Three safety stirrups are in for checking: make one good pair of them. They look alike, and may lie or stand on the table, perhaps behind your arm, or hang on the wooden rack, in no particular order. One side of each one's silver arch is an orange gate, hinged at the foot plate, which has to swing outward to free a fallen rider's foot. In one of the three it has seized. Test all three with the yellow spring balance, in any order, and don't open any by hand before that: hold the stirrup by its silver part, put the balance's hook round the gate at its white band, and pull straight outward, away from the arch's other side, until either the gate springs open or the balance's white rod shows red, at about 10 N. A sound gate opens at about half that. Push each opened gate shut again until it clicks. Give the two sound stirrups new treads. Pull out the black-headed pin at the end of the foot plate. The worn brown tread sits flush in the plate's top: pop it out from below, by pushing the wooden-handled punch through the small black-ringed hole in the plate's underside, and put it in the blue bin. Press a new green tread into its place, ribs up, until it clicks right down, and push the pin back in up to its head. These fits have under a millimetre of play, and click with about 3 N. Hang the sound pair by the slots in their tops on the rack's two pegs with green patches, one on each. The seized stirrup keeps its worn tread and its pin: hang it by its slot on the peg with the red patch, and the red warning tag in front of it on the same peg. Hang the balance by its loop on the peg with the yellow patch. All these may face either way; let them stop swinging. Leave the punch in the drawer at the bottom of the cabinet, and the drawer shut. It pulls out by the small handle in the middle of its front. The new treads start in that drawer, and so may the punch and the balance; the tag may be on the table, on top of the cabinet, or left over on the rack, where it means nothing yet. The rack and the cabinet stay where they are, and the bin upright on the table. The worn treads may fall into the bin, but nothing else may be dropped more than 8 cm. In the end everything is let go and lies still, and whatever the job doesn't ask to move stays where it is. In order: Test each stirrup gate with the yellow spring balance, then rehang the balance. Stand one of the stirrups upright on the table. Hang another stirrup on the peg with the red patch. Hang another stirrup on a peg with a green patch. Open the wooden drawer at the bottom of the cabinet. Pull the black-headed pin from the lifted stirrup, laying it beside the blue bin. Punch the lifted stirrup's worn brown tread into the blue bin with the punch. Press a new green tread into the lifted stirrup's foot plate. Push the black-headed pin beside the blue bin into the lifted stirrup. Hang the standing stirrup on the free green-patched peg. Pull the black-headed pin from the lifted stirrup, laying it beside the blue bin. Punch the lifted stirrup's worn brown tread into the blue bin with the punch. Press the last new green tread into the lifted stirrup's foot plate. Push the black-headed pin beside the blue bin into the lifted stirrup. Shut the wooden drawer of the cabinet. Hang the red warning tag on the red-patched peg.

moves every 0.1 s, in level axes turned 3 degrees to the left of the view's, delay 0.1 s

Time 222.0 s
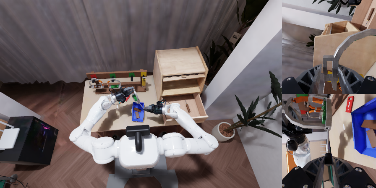C534 R505591316408530526527595487014e606562233 L486569355591497541511598482026e390566258

hold
hold
R500500502
R499500503
R498500503
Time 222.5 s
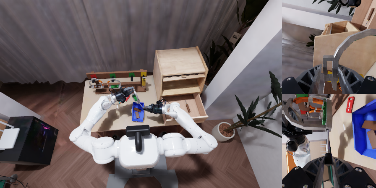C534 R504591316408530526527595487014e605563234 L486569355591497541511598482026e390566258

R498500503
R498501505
R497501507
R498501505
R500500500
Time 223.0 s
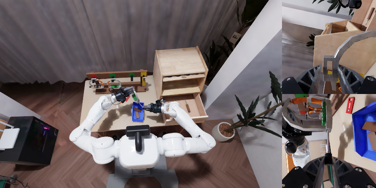C534 R503591318408530526527595487014e604565236 L486569355591497541511598482026e390566258

R500500500
hold
hold
hold
R502499497
R503498492
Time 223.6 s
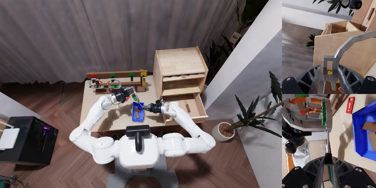C534 R503592318408529526527595487014e604565235 L486569355591497541511598482026e390566258

R505498489
R504498488
R503499493
R501500496
hold
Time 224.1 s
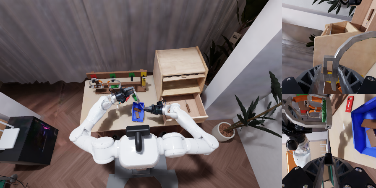C534 R505591315408529526527595487014e606561233 L487569355591497541511598482026e390566258

hold
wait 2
R497501499502502500490
R495503499504504501490
R493503498504505502490
R493503499504505502490
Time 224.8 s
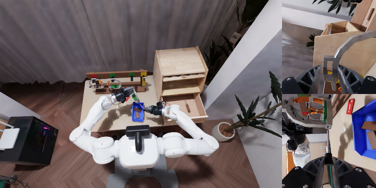C534 R504592315409528531526596490014e606562231 L487569355591497541511598482026e390566258

R494502500503503502490
R495502503
R497502504
R498502505
R499501503
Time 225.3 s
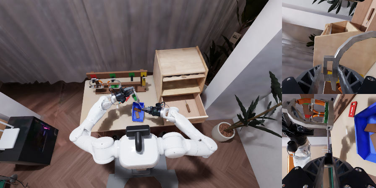C534 R502592315410525535524597493014e604565229 L487569355591497541511598482026e390566258

hold
R500501502
R499502503
R499502504
R498501504
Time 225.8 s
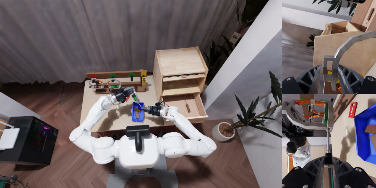C534 R501593317410525536524597493014e603566230 L486569355591497541511598482026e390566258

R498501506
R497501506
R498501505
R498501505
R497501506
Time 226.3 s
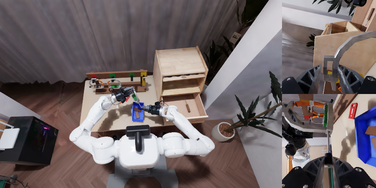C534 R500593319410525536524597493014e602568231 L486569355591497541511598482026e390566258

R497501506
R497501506
R497501506
R497500506
R497501506
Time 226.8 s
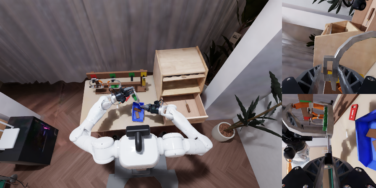C534 R499594322410525536524597492014e600571234 L486569355591497541511598482026e390566258

R497501506
R497501506
R497501506
R497501507
R497500506
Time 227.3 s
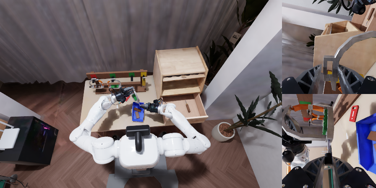C534 R498594325410525536524597492014e598573236 L486569355591497541511598482026e390566258

R497500506
R497501506
R497501506
R497500506
R497500507
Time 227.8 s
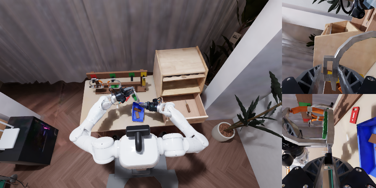C534 R497595328410525536524597492014e596575238 L486569355591497541511598482026e390566258

R497500506
R498500503
hold
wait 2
R499501503
R498502506
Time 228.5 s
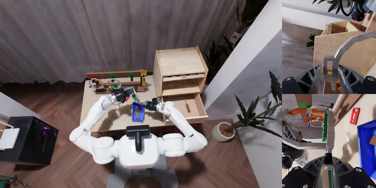C534 R496595329410525536524597492014e595576240 L486569355591497541511598482026e390566258

R498502506
R498502504
R499502504
R499502504
R499502504
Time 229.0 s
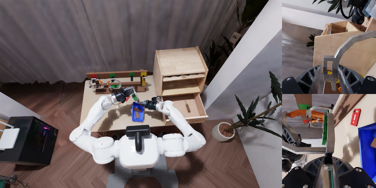C534 R495596332410525536524597493014e593577242 L486569355591497541511598482026e390566258

R499502504
R499502503
R500501502
hold
hold
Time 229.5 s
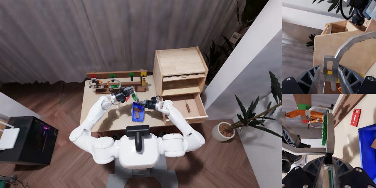C534 R494596332410525535524597493014e592578243 L486569355591498541511598482026e390566258

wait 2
R501501501500501500521
R501501501500501500521
R500500500500500500516
L498501502
L498501502
L498500502
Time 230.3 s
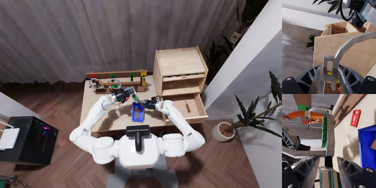C534 R494596333410525536524597493033e593577242 L487569354591497541511598482026e390566258

L498500501
L499499501
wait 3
R512497495
R523494491
R533492487501500497475
R536492485502500494475
R545492479506500485486 L499503504500493500490
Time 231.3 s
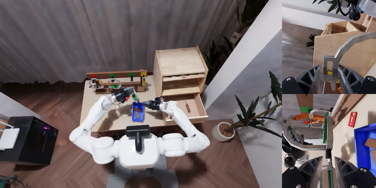C534 R502594330410525536524597493022e598573239 L486569355591497541511598482026e390566258

R551492474509499476500 L498507509501486501490
R555494468510498475500 L498513509502479502490
R555498464509497477500 L498516511502474503490
R560505456509497476500e485515426 L499518509502472503490
R570502455511499476500e472528413 L500518509502470503490
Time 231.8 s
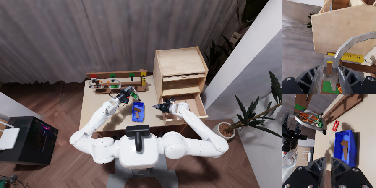C534 R527591317422548539555583507007e610547222 L483574362570499571512599490026e391570253

R577506458511503477500e464522414 L501518510501470503490
R568508463510504482500 L501517512501470504490
R557511464509503485500 L502515515500470504490
R556514464508503485500e472475448 L502512519500470504490e556527518
R555517465508503485500e474466454 L503506523500478504490e551519518
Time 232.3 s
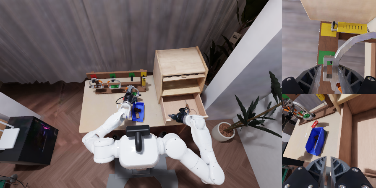C534 R560595298443564551580556520007e595553188 L481582370519501598508600498026e407583255

R555522464507503484500 L502504526499485502490
R556526467507506483500 L499501526500493502490
R556528469508507482500 L501499523
R550530480509510481500e457519478 L499500513e515506498
R546532490510512480500e455535485 L501499504e514509492
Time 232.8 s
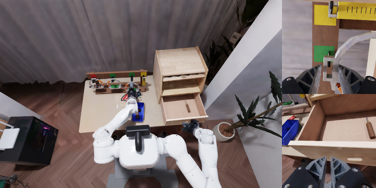C534 R588606283469569566595523520007e581542170 L481583382501501600505600499026e422587263

R525519510510511485500 L500503499
R511511518506510489500
R499502523504505494500e493524507
R495500520e501521510 Le509506493
R497498521 Le511507492
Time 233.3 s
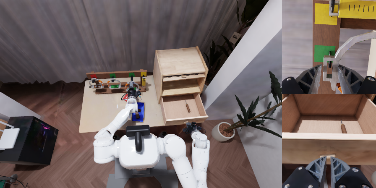C534 R599614288496565576600500506007e570556169 L481583382501501600505600499026e425589261

R497498521
R497499529
R496500537
R495498545 Le510505493
R495497547 Le511506492
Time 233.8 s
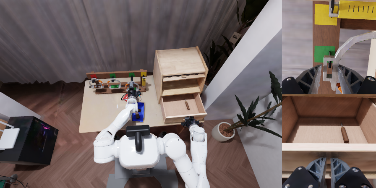C534 R598614302496565576600500505007e576565178 L481583382501501600505600499026e427591259

R495497548 L500502500
R494497548
R494497548
R494497548
R495497548e520506544 Le509504494
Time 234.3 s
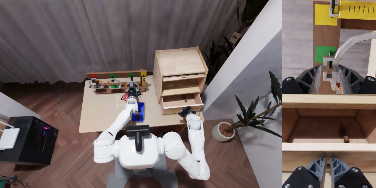C534 R597614324496565576600500505007e587574198 L481583382501501600505600499026e429592258

R495497547e519502544 Le509505494
R496498544 L499502500
R496498541
R497498531
R498497521
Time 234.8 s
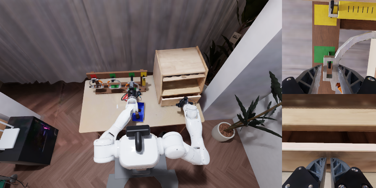C534 R595614345496565576600500506007e593577218 L481584382501501600505600499026e431593256

R499498516e510492514
R499498515e511490512 Le507503496
R499499513 Le507503496
R499499513
R499499509
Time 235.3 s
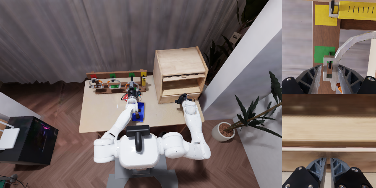C534 R595614352495565576600500506007e596575225 L481584382501501600505600499026e433594255

R500499504
R500500500500500500500
R500500500
R500499496
R499499496
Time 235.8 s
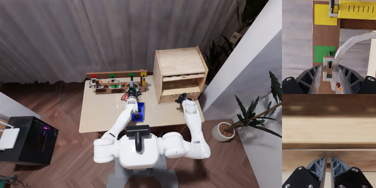C534 R595614353496565576600500505007e596575226 L481584382501501600505600499026e433594255

R499500497
hold
hold
hold
R500499489501500500538
R501498478501500500538
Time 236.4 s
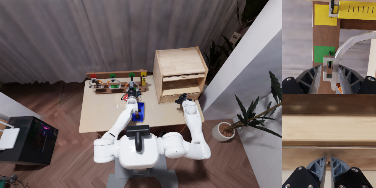C534 R595614351496565576600500506013e596575223 L481584382501501600505600499026e433594255

R501495468500500500525
R501489464500499500506e504485463
R501489467e504483466 L500500487
R502491472 L500500475
R501495484 L500501484
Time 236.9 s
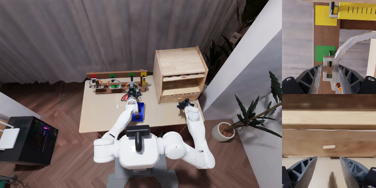C534 R596610336495564576600500506044e597571210 L481584379501501600505600499026e433594254

R500499494 L501500500e506502496
Re506491498 L500499514e511500505
Re507490498 L499500520
L498499514
L499498505
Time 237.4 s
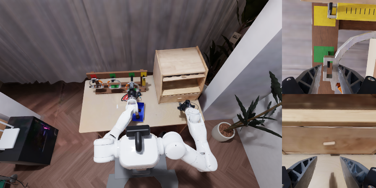C534 R596609334495564576600501506044e598567206 L481584381502502600505600498026e434595253

hold
hold
hold
hold
hold
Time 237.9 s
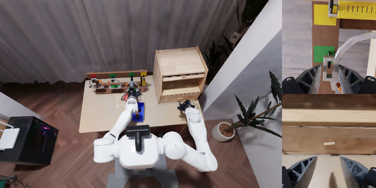C534 R596609334495564576600500506044e598567206 L481584382501501600505600499026e435594254

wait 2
L501500503500499499490
L502500506501497499490
L501500505
L499501505
L499500505
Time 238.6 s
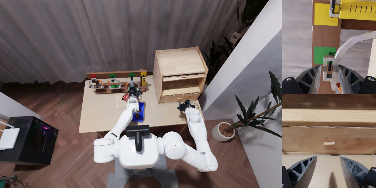C534 R596609334495565576600500506044e598567206 L482584384499500600506600500026e437594255

L499499506
L500500506
L499501507
L499500508
L499500507
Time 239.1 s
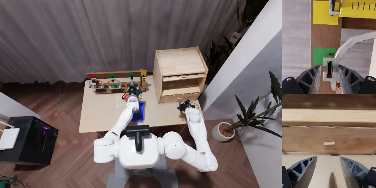C534 R596609334495565576600500506044e598567206 L482584387499500600506600500026e438593257

L499500506
L500501507
L499500506
L499500506
L499500507
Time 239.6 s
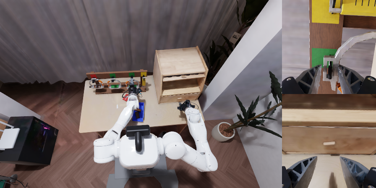C534 R596609334495565576600500506044e598567206 L482584390499500600506600500026e439592259

L499500507
L499500507
L499500507
L500500506
L500500503
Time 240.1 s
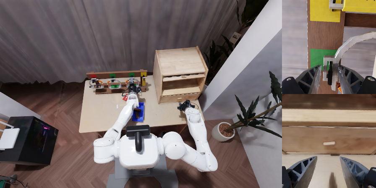C534 R596609334495565576600500506044e598567206 L481584393499500600506600500026e440591262

hold
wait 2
L499502500
L499505500
L500504500500500500520
L500503500500500500520
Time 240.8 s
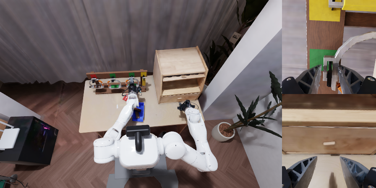C534 R596609334495565576600500506044e598567206 L481584394499500600506600500027e441591262

L500501500500500500517
L499504500
L500504499
L500505499
L500504499
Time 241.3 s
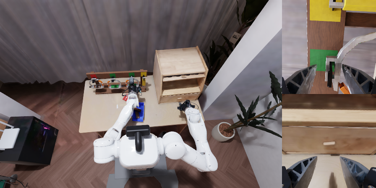C534 R596609334495565576600500506044e598567206 L481584394499499600506600501045e441591261

L500503487
L500502475
L500503465497499496529
L501502460495499493529
L500512459487497481517
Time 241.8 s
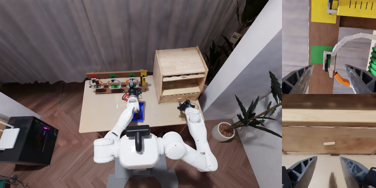C534 R596609334495565576600500506044e598567206 L481585384497503600509600497063e439594254

L497524461479495471500
L493534467475494466500
L488542473474494466500e530506469
L481547482473494469500e529503481
L477549489471495470500
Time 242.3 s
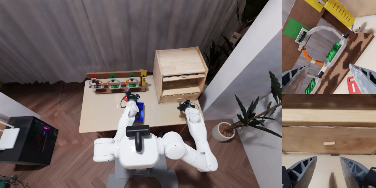C534 R596609334495565576600500506044e598567206 L479603367502544590557573463073e445598242

L470543499470494475500
L467537506469494478500
L467529510469495484500e489484554
L467524511468495489500e485476560
L477515509474496493500
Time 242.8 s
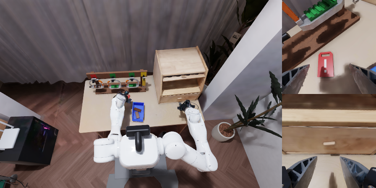C534 R596609334495565576600500506044e598567206 L466624366521582553581516443073e445594255

L479510508481497498500
L491506503490498500500
L497501502497499500500e505495507
L502500500
hold
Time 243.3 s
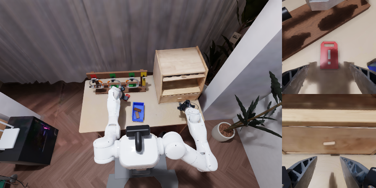C534 R596609334495565576600500506044e598567206 L460628368523591534583500444073e443586270

hold
hold
L500510502
L501521504499500501500
L503527503
L503526503e518498501
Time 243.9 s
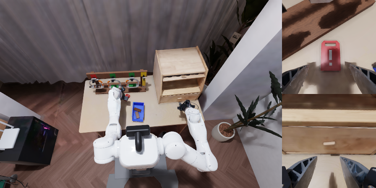C534 R596609334495565576600500506044e598567206 L460633369522592534583501444073e445586270

L503522503e518498501
L504518502
L501513502
L502510501
L501505501
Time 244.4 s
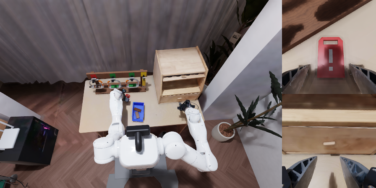C534 R596609334495565576600500506044e598567206 L461642370522592533583500444073e451585271

Le506499501
L500500501500500500460e506499500
L502500500500499499460
L500500500500500500460
L500500500500500500460
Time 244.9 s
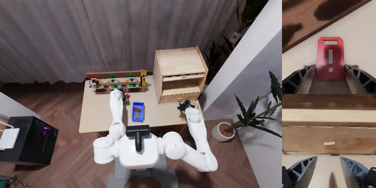C534 R596609334495565576600500506044e598567206 L461643370522592533583500444049e452585271

L499500500500500500460
L500500500500500500460
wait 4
L500488500
L500477500
L496465501508501500490
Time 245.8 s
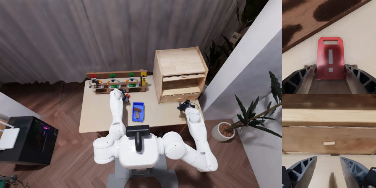C534 R596609334495565576600500506044e598567206 L461640370523592532583499444050e452586270

L494460500516503500490
L483457493523504498490
L475453489527504497490e500523456
L461455486526500495490e496519457
L459457485524499493490
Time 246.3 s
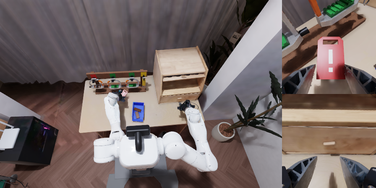C534 R596609334495565576600500506044e598567206 L456621369528578557580515441050e451593258

L450462485523498493490
L448466486522497491490
L443473488522495490490
L441477490522494489490e487504485
L439484494521493487490e486503492
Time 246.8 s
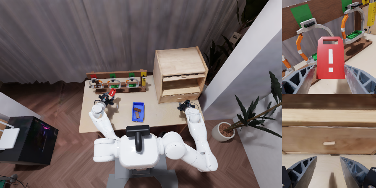C534 R596609334495565576600500506044e598567206 L434600363536541584584525451050e449597244

L437490498522491486490
L440496507524488483490
L442500513525487481490
L454504522525486482490
L462507528524484483490
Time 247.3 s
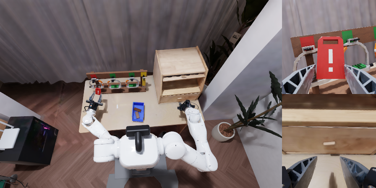C534 R596609334495565576600500506044e598567206 L404593364526491596596517476049e445597247

L481507532519487486490
L490504533514490489490
L497501530507495494490
L499501526501498497490
L499500515
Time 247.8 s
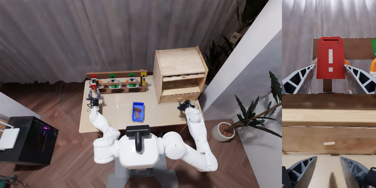C534 R596609334495565576600500506044e598567206 L394595379501459591600501500049e440590263

L500499505e493499501
L499500500
hold
hold
hold
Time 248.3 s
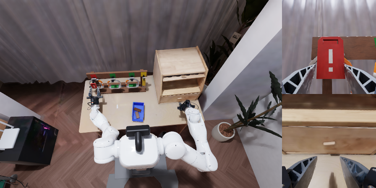C534 R596609334495565576600500506044e598567206 L394595382500460591600500500049e437589265

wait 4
L499502503
L499503505499501500490
L500501505
L501501505499501500490
L501501506
L501500507
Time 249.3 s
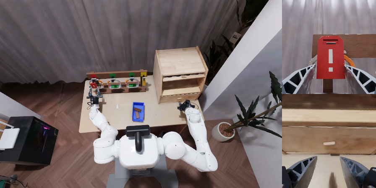C534 R596609334495565576600500506044e598567206 L393596384500461592600500499049e435588266

L501500507
L501500506
L501499506
L502499507
L501499508
